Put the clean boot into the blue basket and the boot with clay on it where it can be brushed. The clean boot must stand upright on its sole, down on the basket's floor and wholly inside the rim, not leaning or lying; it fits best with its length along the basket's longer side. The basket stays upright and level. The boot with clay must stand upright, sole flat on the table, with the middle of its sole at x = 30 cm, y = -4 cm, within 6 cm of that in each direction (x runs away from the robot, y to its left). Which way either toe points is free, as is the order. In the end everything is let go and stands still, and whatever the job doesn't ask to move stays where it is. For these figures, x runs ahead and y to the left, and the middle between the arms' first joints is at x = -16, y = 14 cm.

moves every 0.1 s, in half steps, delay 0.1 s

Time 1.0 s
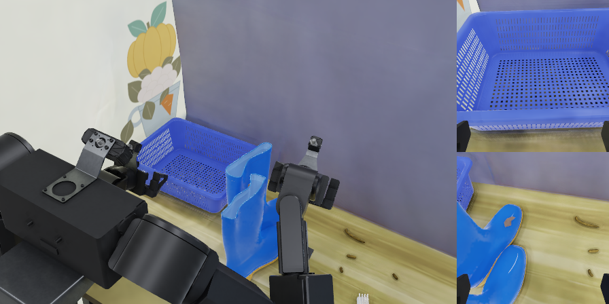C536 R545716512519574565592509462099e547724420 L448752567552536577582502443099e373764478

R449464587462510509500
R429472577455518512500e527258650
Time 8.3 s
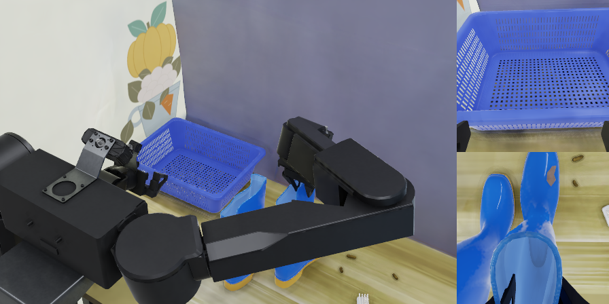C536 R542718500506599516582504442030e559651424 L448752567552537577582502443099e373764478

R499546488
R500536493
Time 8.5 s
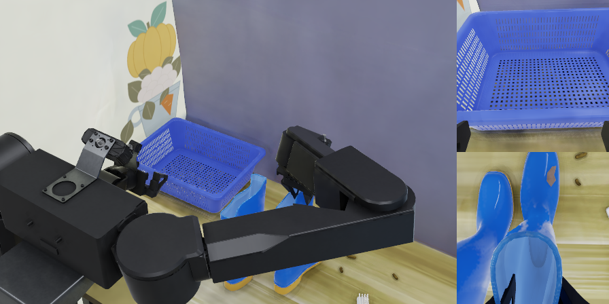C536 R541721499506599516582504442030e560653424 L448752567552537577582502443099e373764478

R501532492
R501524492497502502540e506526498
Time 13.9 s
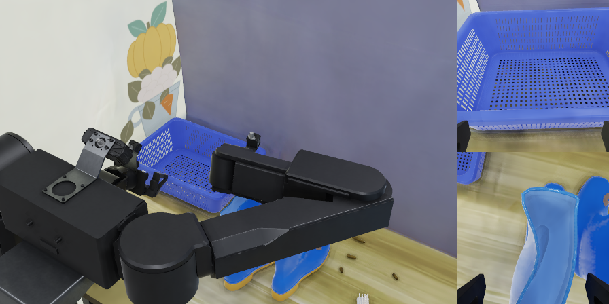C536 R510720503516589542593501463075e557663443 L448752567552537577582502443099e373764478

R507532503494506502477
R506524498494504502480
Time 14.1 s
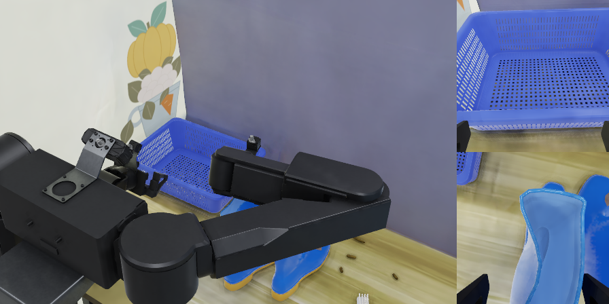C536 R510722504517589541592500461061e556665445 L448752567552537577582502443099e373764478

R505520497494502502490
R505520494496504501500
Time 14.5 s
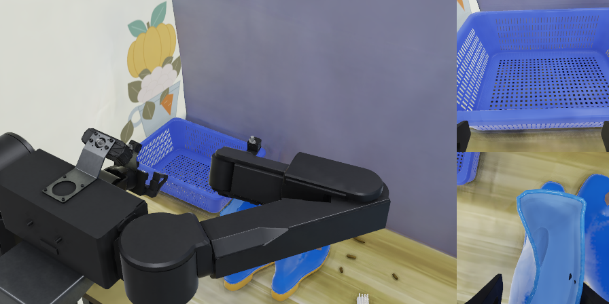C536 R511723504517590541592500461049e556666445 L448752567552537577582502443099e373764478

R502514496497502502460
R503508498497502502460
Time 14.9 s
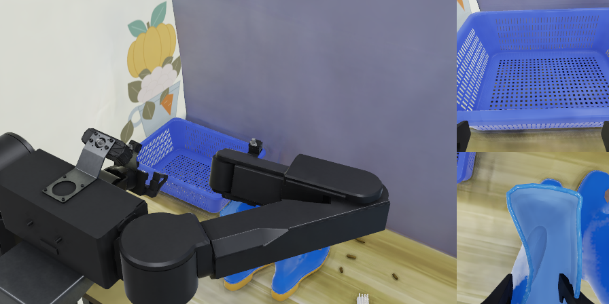C536 R511724503518590540592500460034e556667445 L448752567552537577582502443099e373764478

R503504498498500501467
R502504499498500501467
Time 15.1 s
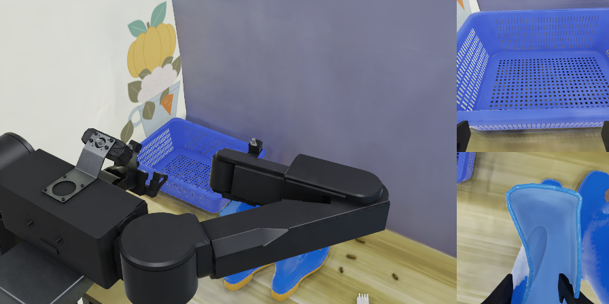C536 R511724504517590540592500460034e556667445 L448752567552537577582502443099e373764478

R500504497
R500506497
R500504497
R500504497
R502506496
R502504496
R500504497
R500504497
R500490497
R500478497
R500438507500496500490
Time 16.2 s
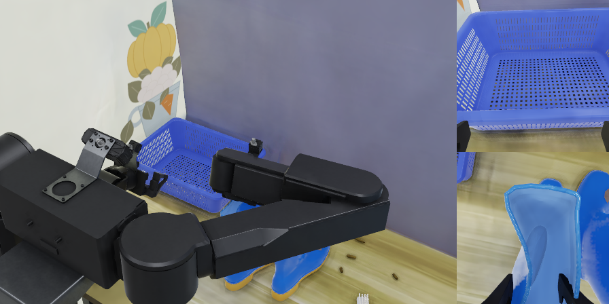C536 R511724503517591538591500459034e556665445 L448752567552537577582502443099e373764478

R498400518502492499490
R504364551511486495490
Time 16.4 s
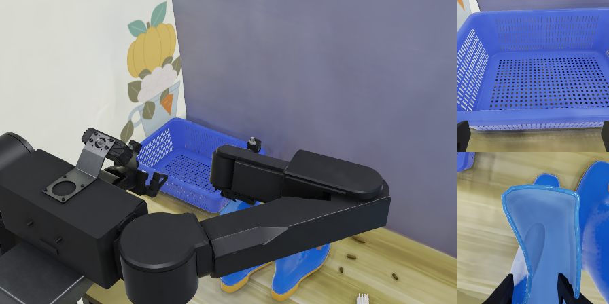C536 R509719502514593534593500464033e555659444 L448752567552537577582502443099e373764478

R502358572512480496490
R494370582508476497490
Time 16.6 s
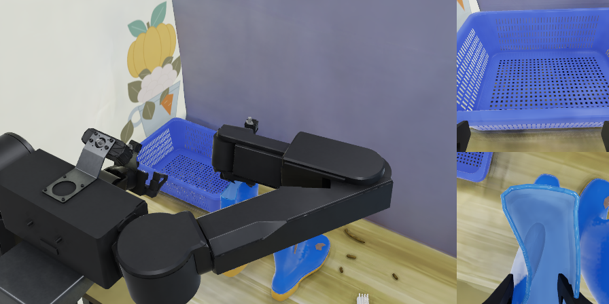C536 R508706509511592538596500473033e554649442 L448752567552537577582502443099e373764478

R486380588508472497490
R478392601509470499490
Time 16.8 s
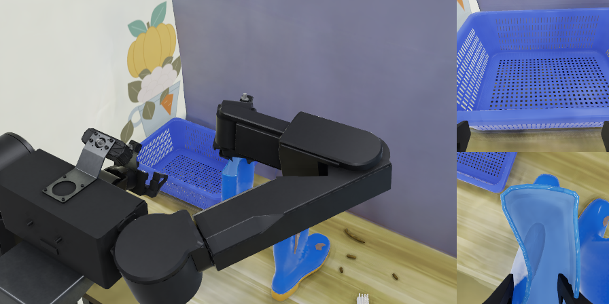C536 R505697516505592538599501485033e551642443 L448752567552537577582502443099e373764478

R475400608509468499490
R472410620509466499490
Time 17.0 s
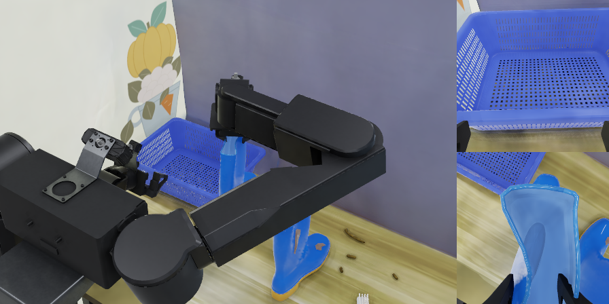C536 R503692522501592538600501496033e548638445 L448752567552537577582502443099e373764478

R467412623510464500490
R463420628511464502490e451492573
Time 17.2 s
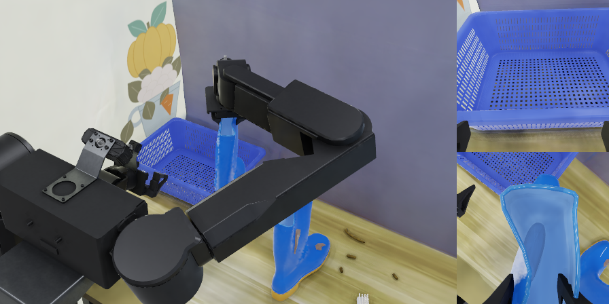C536 R497685535493593537599501517033e543636453 L448752567552537577582502443099e373764478

R461426630511466502490
R463460631508472504490
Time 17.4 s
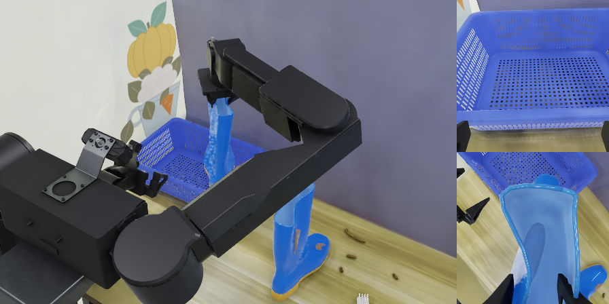C536 R492679547487591539595499532033e537636461 L448752567552537577582502443099e373764478

R464490630505476504490
R469516627503482505490
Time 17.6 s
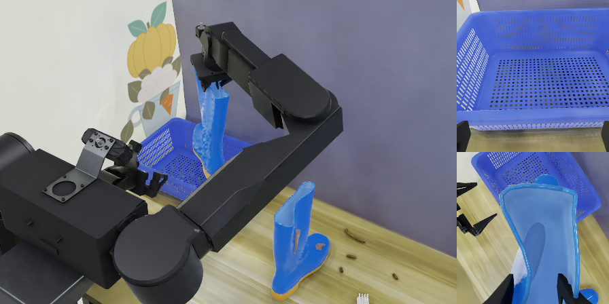C536 R488679556484591537591499541033e532637468 L448752567552537577582502443099e373764478

R471526623503486505490
R479536605503490505490
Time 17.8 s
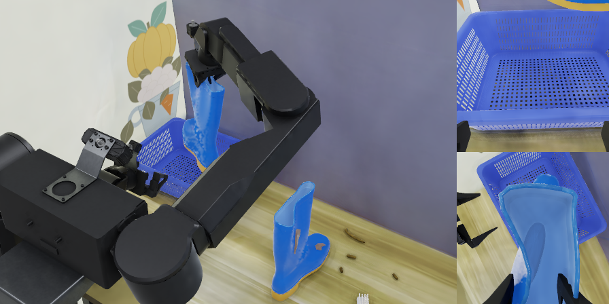C536 R482684570479591535585500552032e522642480 L448752567552537577582502443099e373764478

R487540590503496505490
R502532555
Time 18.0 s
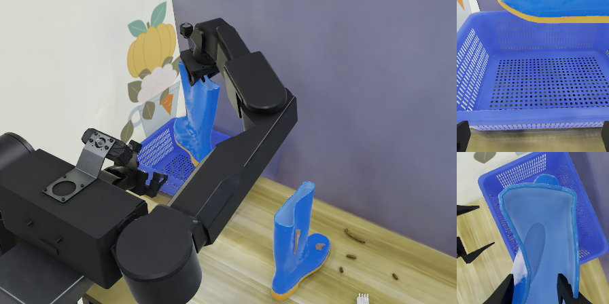C536 R479689578476591534583500556032e514647487 L448752567552537577582502443099e373764478

R512520531504506502490
R510498510
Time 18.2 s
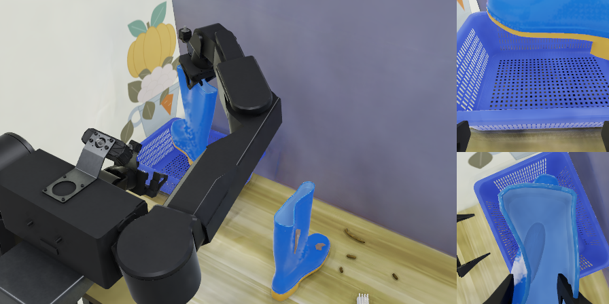C536 R479693581476591534583501555032e511649489 L448752567552537577582502443099e373764478

R509486506
R505484504
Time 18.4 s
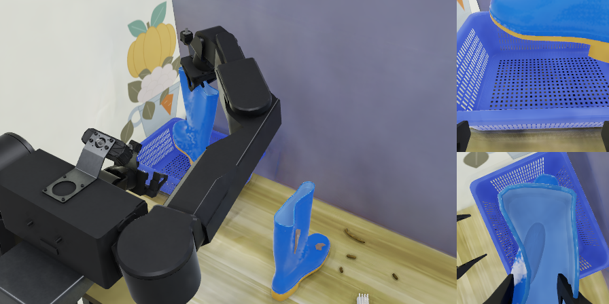C536 R480694582477591535584501555032e511650490 L448752567552537577582502443099e373764478

R505484504
R505484504
R507484503
R504484502
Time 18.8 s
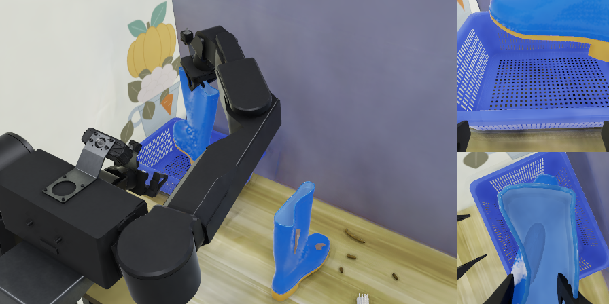C536 R480694582476591535584501555032e511650490 L448752567552537577582502443099e373764478

R502484503
R502486503
R502486503
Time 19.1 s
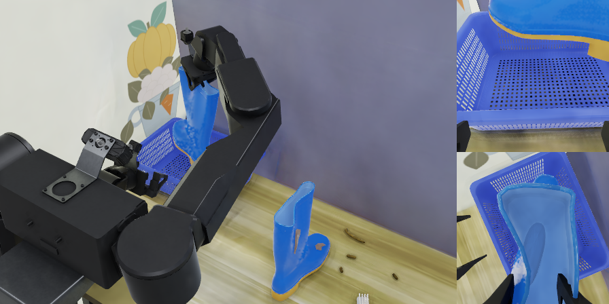C536 R480694582476590535584501554032e511650490 L448752567552537577582502443099e373764478

R500488500
R500490500
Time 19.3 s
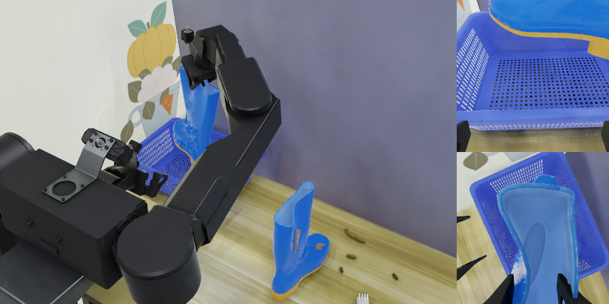C536 R480693582476590536584501554032e511649490 L448752567552537577582502443099e373764478

R500496500
hold
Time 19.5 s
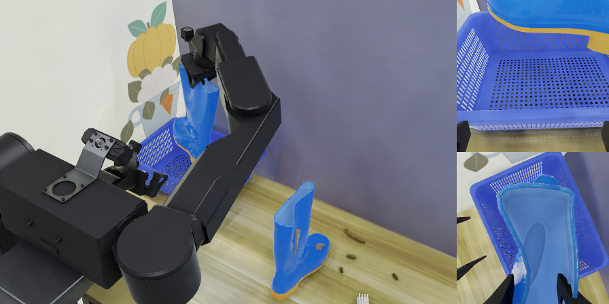C536 R480692582476590536584500554032e511649489 L448752567552537577582502443099e373764478

hold
R500510500500494500490
R502522499502490499490
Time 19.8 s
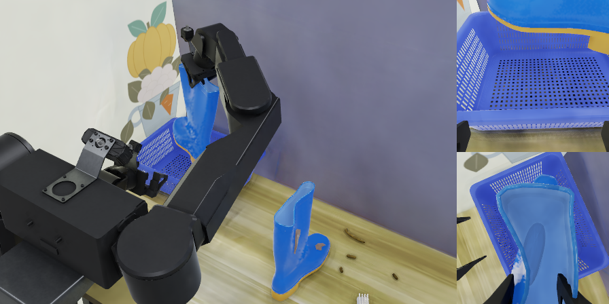C536 R479692582475590536582500557032e511649489 L448752567552537577582502443099e373764478

R506552501502488499490
R507586500500482500490
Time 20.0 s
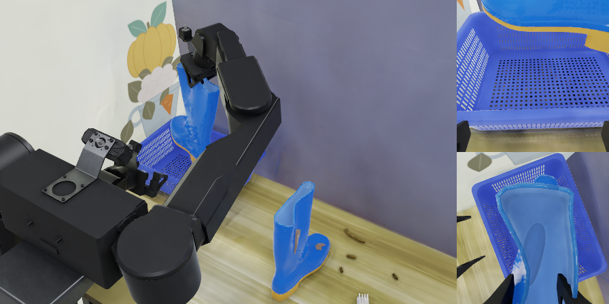C536 R479692582474589538579497561032e511650490 L448752567552537577582502443099e373764478

R513616498496488501490
R515628497494496499490
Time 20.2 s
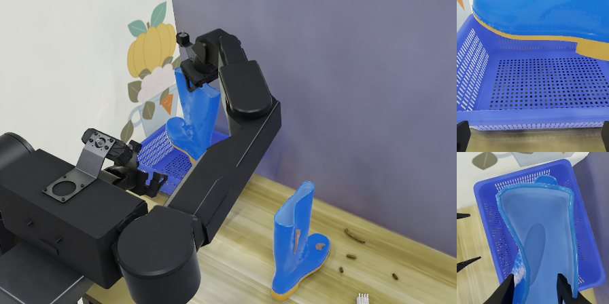C536 R479701583472588537575497566032e511654491 L448752567552537577582502443099e373764478

R507612495
R501594494
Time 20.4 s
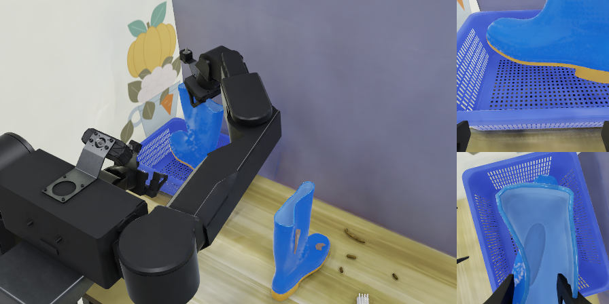C536 R480712583472589536575497566032e511659492 L448752567552537577582502443099e373764478

R503572493
R501560492e505542504
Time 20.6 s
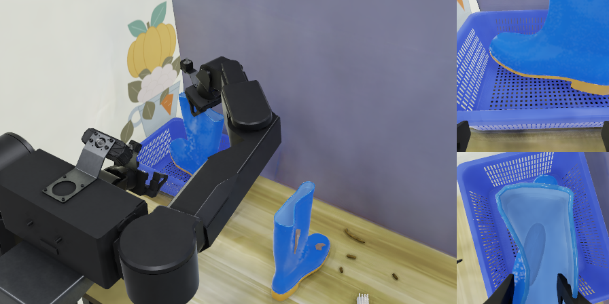C536 R480717583472589536575497566032e512662492 L448752567552537577582502443099e373764478

R501548494e504536502
R494538495496498505490
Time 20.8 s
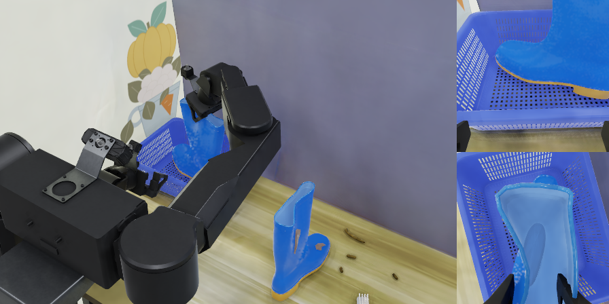C536 R481720583473589536575496566032e512665492 L448752567552537577582502443099e373764478

R495526496498500504539
R498520497497502502539
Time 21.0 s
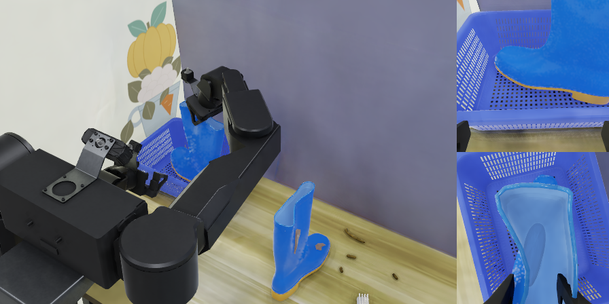C536 R481721583472589536574497567036e512666492 L448752567552537577582502443099e373764478

R497518495496500501534
R497522492496498501514
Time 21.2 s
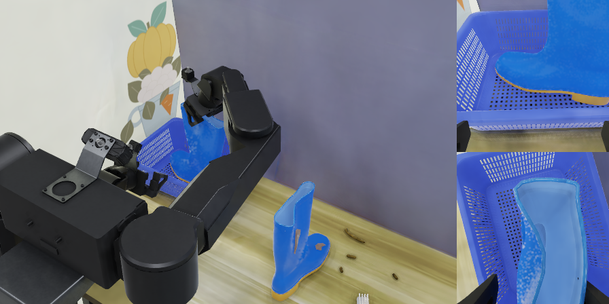C536 R480721583471589536575497566068e512666492 L448752567552537577582502443099e373764478

R497522495
R497522495
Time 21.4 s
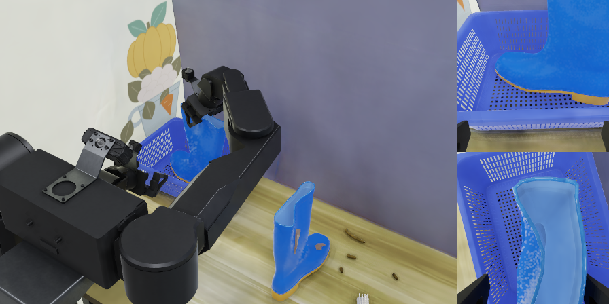C536 R481721583471589536574497567070e512666492 L448752567552537577582502443099e373764478

R498518497
R498518494
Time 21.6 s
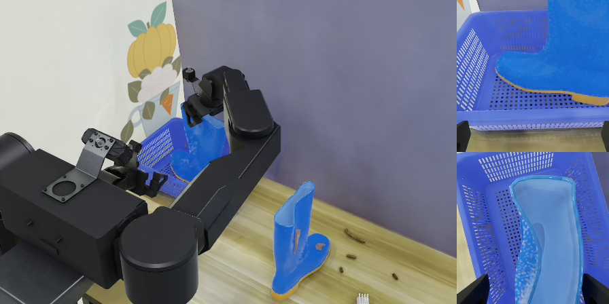C536 R481721583472589536575497566070e512666492 L448752567552537577582502443099e373764478

R494516495
R495512496
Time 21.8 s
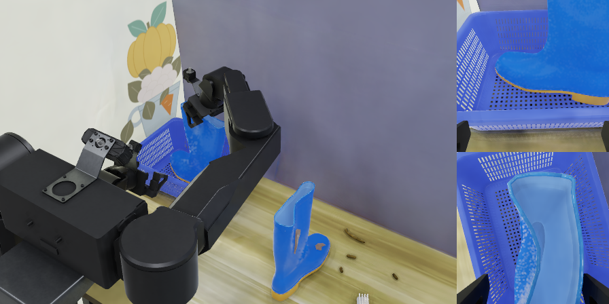C536 R481722583471589536575498566070e512666492 L448752567552537577582502443099e373764478

R496506498
hold
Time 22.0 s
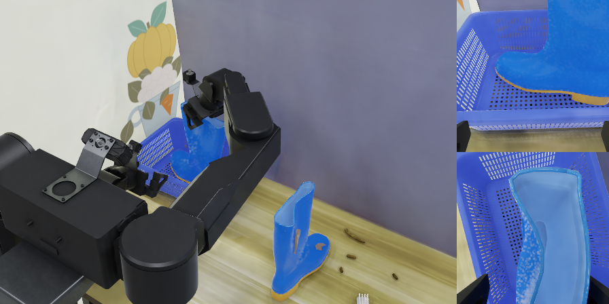C536 R481723583471589535575498566070e512667492 L448752567552537577582502443099e373764478

hold
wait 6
R501488494500500500530
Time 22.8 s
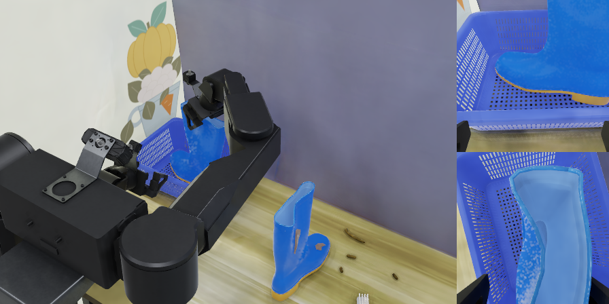C536 R481723583471589535575498566070e512667492 L448752567552537577582502443099e373764478

R506476491500500500530
R515438480502500499518
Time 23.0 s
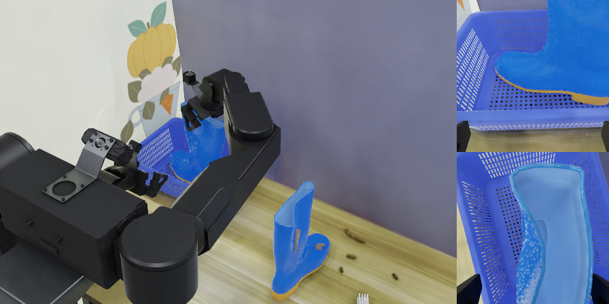C536 R480723582472590534574498567097e513667492 L448752567552537577582502443099e373764478

R531406471
R544380469507500500500
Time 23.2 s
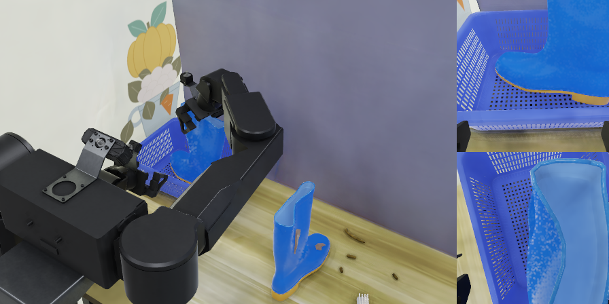C536 R481721579472590532574500567099e515665491 L448752567552537577582502443099e373764478

R539382472507500500500
R518416477
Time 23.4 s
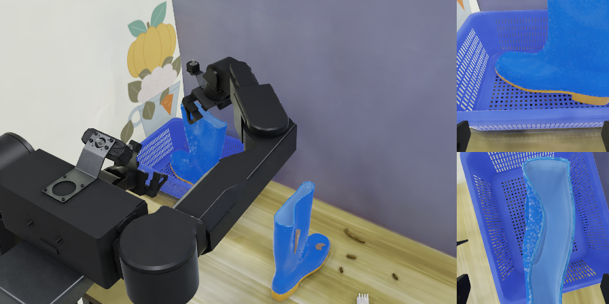C536 R486709576472590533575498566099e521659486 L448752567552537577582502443099e373764478

R510442486e522482479
R506462491e515492487
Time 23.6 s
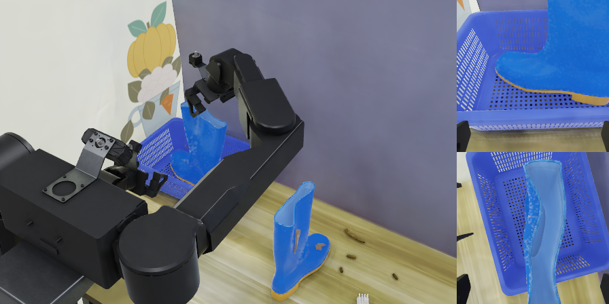C536 R486704574472590533574498567099e523657485 L448752567552537577582502443099e373764478

R508472497
R513484498
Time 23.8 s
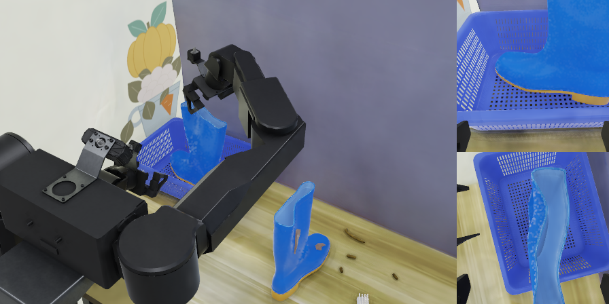C536 R485703574471590534574499567099e523657484 L448752567552537577582502443099e373764478

R513486498
R513486498
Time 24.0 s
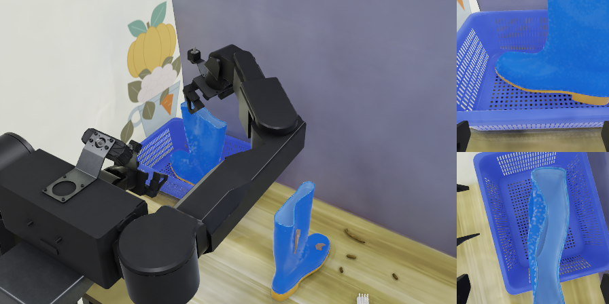C536 R485703574471590534574499567099e523657484 L448752567552537577582502443099e373764478

R512486499
R506486501
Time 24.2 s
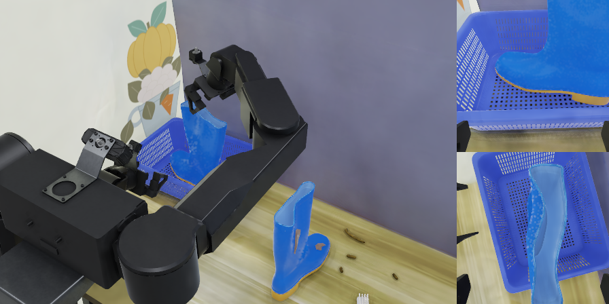C536 R487703574471590534574499567099e524657484 L448752567552537577582502443099e373764478

R501488502
R500492500
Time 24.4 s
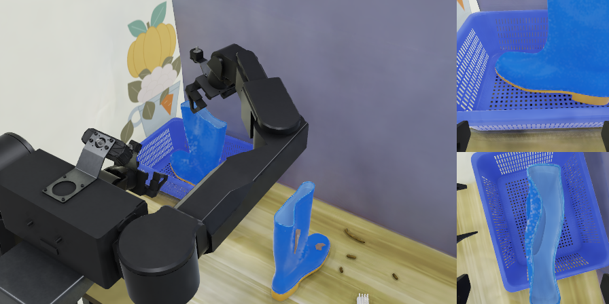C536 R487701574471589535575498567099e524657484 L448752567552537577582502443099e373764478

hold
hold
